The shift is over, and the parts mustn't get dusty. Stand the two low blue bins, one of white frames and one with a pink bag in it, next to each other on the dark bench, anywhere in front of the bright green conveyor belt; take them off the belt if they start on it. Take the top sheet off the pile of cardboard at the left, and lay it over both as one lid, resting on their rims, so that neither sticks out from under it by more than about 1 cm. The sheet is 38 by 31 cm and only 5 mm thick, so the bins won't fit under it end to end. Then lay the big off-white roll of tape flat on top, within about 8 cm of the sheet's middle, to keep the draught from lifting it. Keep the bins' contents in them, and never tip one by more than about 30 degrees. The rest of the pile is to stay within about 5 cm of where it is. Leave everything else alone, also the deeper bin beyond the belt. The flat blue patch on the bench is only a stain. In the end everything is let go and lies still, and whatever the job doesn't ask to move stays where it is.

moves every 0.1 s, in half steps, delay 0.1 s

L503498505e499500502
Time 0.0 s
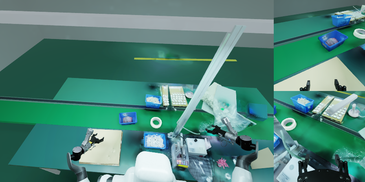C548 R659748368465561571590501544071e643725254 L420779362537557573589500455071e428762245

L514492520503502497500e497500510
L530484539506502492500e492502522
L545478556507504488500e487502531
L558474567507506485500e482500543
L567470575509504484500e479498550
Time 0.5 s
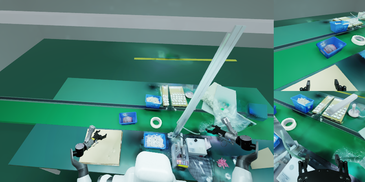C548 R659748368465561571590501544071e643725254 L428775371543551574588496453071e426762250

L578470579506504484500e476494556
L585474577500506484500e473490566
L586476575497506485500e471484572
L583486570492504488500e469478574
L576500559485504493500e468472572
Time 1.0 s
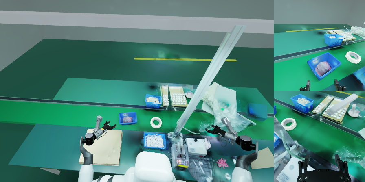C548 R659748368465561571590501544071e643725254 L448769391552543574585482450071e419759265

L567514548481502497500e469464571
L552528541477498502500e467458567
L534542528472496508500e468454562
L510552516470494514500e469448558
L486558507470492520500e470446551
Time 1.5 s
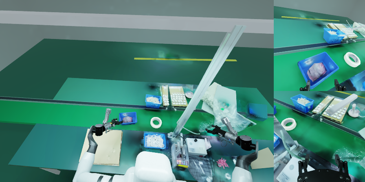C548 R659748368465561571590501544071e643725254 L462776401551557564586471457071e411749282

L463564497468490525500e473444545
L442564488467488527500e473442538
L423556482470486527500e476444529
L408550475471484528500e478446520
L404544469471482528500e480450514
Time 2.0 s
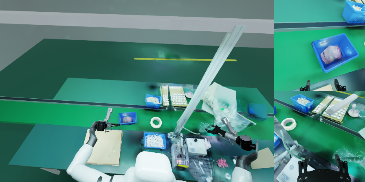C548 R659748368465561571590501544071e643725254 L450792397530583547595480475071e405736291

L402534464475484526500e481454510
L406524465479486524500e483458504
L413518466480486520500e486466501
L429512472484488516500e489474501
L446506481490492512500e491480498
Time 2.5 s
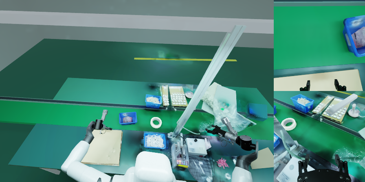C548 R659748368465561571590501544071e643725254 L427800388507595531600496491071e401726294

L468502489495496506500e494488498
L485500496e497494497
L494500498
hold
hold
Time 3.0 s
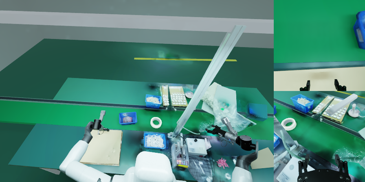C548 R659748368465561571590501544071e643725254 L422801386502596527600500494071e400724294

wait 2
L501516511502500501476
L501528517500500500476
L506532515498498499485
L501522511
L502520507e502490513
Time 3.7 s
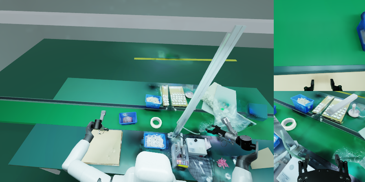C548 R659748368465561571590501544071e643725254 L422806388502596528600500495048e402725296

L500518506e500486513
L495514503
L497510503
L502510501
L502510501
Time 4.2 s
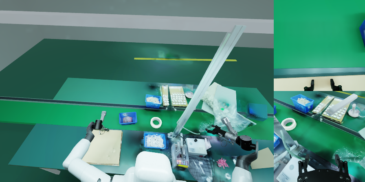C548 R659748368465561571590501544071e643725254 L422810390502596528600500495048e402724298

L500512500
L501514498e499490507
L500514497e499486507
L500512497
L500510497
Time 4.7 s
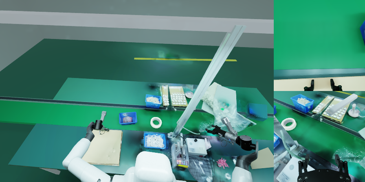C548 R659748368465561571590501544071e643725254 L422811390502596528600499495048e402723299

L500510497
L500510497
L500510497
L500510497
L500510497
L500510497
L500510497
L500510497
L500510497
L500510497
L500510497
L501498496
L501484496
L502486525
L502492559
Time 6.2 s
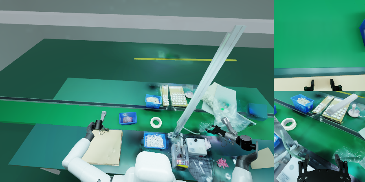C548 R659748368465561571590501544071e643725254 L422810390502596527600500495047e402722299

L507504548
L503512524e515492526
L499514507e506488515
L497508503
L501504493
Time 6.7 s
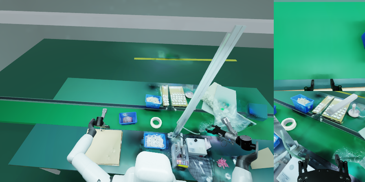C548 R659748368465561571590501544071e643725254 L422811398502596528600500495047e407722306

L500502484
L498502475
L496502471
L498504465
L498504459e478480474
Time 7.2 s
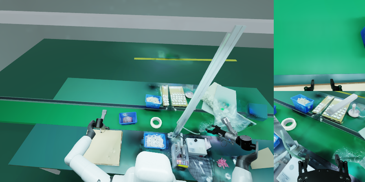C548 R659748368465561571590501544071e643725254 L422811393502596528600500495047e404721302

L496506455e478478474
L493504455
L496504458
L498506456
L497506453
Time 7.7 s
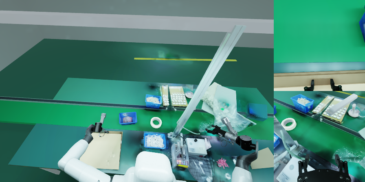C548 R659748368465561571590501544071e643725254 L422811384502596528600499495047e399717295

L495506454
L496506452
L496506452
L497504453
L497506453
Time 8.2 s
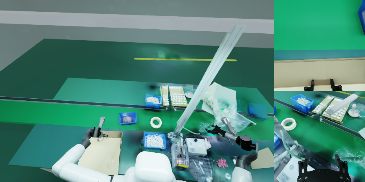C548 R659748368465561571590501544071e643725254 L421811373502596529600499495047e395714288

L497506463
L498506472
L499504483
L499504489
L500490497
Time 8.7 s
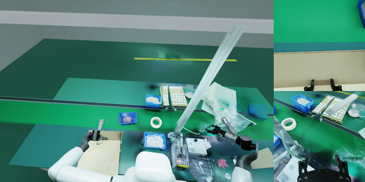C548 R659748368465561571590501544071e643725254 L421811368502596528600500495047e393711284

L499478502
L500456513
L500442521
L500440521
L500446516
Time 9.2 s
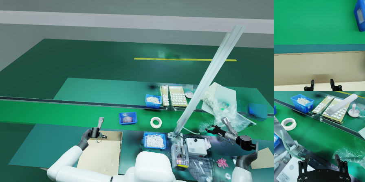C548 R659748368465561571590501544071e643725254 L421802369502596527600500495047e393709283

L501468508
L500488506
hold
hold
L503500505502502501500e500502503
L513500522507504498500e502504510
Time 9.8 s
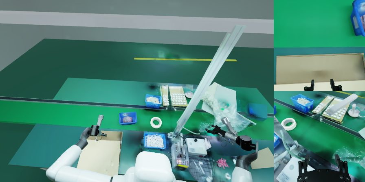C548 R659748368465561571590501544071e643725254 L421797371501596528600500495047e393709283

L531498547515506494500e506508518
L544496569521508494500e510514529
L566490587528512492500e515516538
L584482602535518490500e518518547
L605470612539526491500e523518553
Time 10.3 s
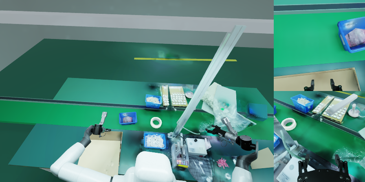C548 R659748368465561571590501544071e643725254 L432795388510589545599496486047e395711290

L626456614543534489500e529516561
L653440608547542487500e534512565
L672428590550552490500e540508568
L695418567550564493500e547504571
L710416533549572497500e553498574
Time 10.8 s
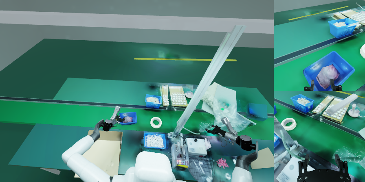C548 R659748368465561571590501544071e643725254 L471780414541560568585501448047e404714305

L718418496551580501500e559490570
L715432453549588507500e563484568
L697454415545594515500e566478564
L670480385544598522500e570474559
L633510367544598529500e570470554
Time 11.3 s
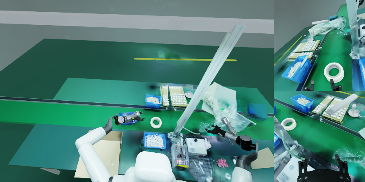C548 R659748368465561571590501544071e643725254 L525763403585539536521539410047e419711322

L589538363540596536500e571466546
L544556373535594542500e570464541
L504566393534588547500e568464534
L470566420533580548500e563464527
L446562446530572549500e559466521
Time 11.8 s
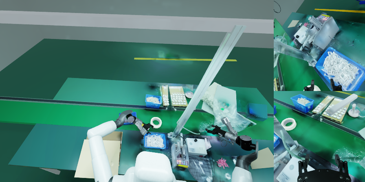C548 R659748368465561571590501544071e643725254 L538776370571568480433555449047e437703333

L435550474527562546500e552468515
L434536494523552541500e546472510
L442524506519540534500e536478507
L455514509515528526500e526484503
L475506508508516515500e516490503
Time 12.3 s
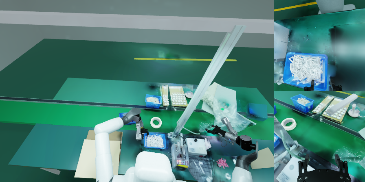C548 R659748368465561571590501544071e643725254 L522787365527592472404529500047e448696336

L490502502503506505500e507496501
hold
hold
hold
hold
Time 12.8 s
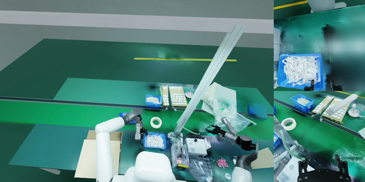C548 R659748368465561571590501544071e643725254 L519787366522594473403524505047e450695337

L504520495500500500489
L509538489500500500489
L511550483497502500493
L511544483
L509538486
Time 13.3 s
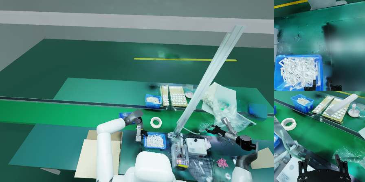C548 R659748368465561571590501544071e643725254 L521794364522594473403524506037e451698337

L506528490
L505524491
L506520492
L504518493
L502516494
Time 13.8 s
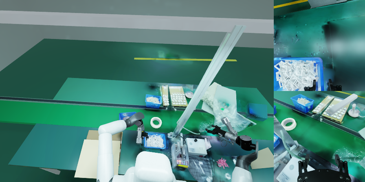C548 R659748368465561571590501544071e643725254 L522800363522594473403524506037e453702337

L502514494
L504512495
L504512495
L504512495
L502510494
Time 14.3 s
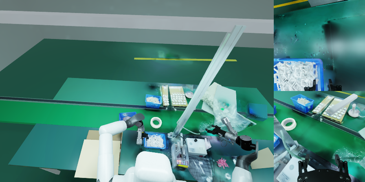C548 R659748368465561571590501544071e643725254 L523803362522594473403524506037e453704337

L501506496
L501504496
L501502496
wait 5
L500500500500502500464
L500500500500502500464
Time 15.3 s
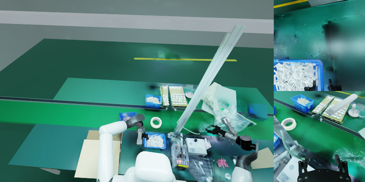C548 R659748368465561571590501544071e643725254 L523804361522594473403524506030e454704337

L500500503500500500477
L500500503500500500492
L500500500500500500492
L500500500500500500492
L495474493
L489448488
